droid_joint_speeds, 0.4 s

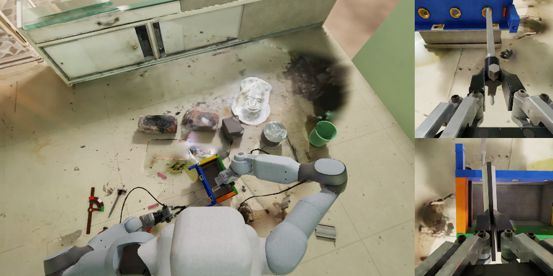R joints 20 46 -86 108 18 -26 -47, 327 -90 244, -10 22 -97, 88 48 2, 5. L joints 82 -29 16 -94 -20 -24 15, 209 137 134, 36 -78 -51, -91 -42 0, 19. Camera 46 15 1509, 41 -2 -91, 0 -100 2

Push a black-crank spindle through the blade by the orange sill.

[-0.02, -0.01, -0.05, 0.00, 0.09, -0.10, 0.09, 1.00, -0.05, -0.09, 0.02, 0.10, 0.03, -0.01, 0.02, 0.95]
